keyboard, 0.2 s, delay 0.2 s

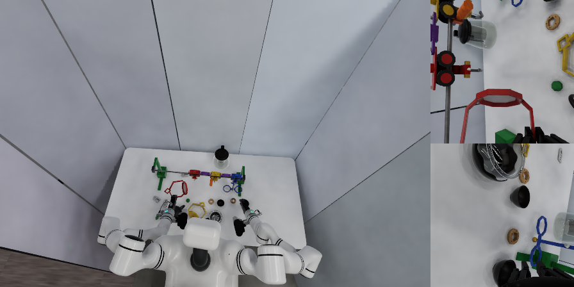R 189 1330 450, -18 69 70, -25 -72 65, 15. L -193 1289 462, 8 60 79, -8 80 -60, 4. Camera 1409, 2 84 54, 100 -3 0

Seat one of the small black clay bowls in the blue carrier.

R> d6 r1 s6 k4 e5 j6 x1 L> a3 r3 s1 i1 e4 j6 x4
